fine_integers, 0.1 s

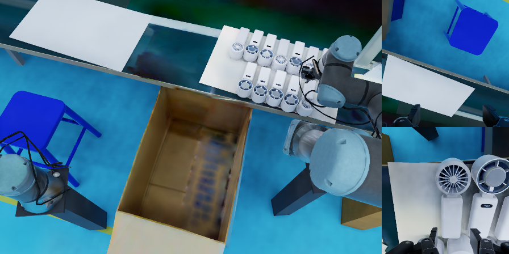R 315 -499 93, 27 -12 -95, 40 92 0, 50. L 372 572 421, 49 -2 -87, -1 100 -3, 88. Camera -294 8 1061, 43 -3 -90, -8 -100 -1
31541,-49898,9305,5857,27849,-926,5003,37159,57178,42067,-237,26334,-306,8752

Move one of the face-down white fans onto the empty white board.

31427,-49985,6840,5959,27838,-848,5060,37945,54236,40637,924,26347,-597,8752
